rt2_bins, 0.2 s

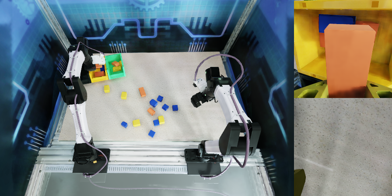R 279 -311 150, 25 -1 -97, 46 -88 12, 88. L 553 364 124, 37 4 -93, -90 -22 -37, 30. Camera -159 -27 943, 49 3 -87, 1 -100 -3

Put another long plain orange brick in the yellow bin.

0 128 128 128 128 128 128 13 139 129 115 127 123 127 217
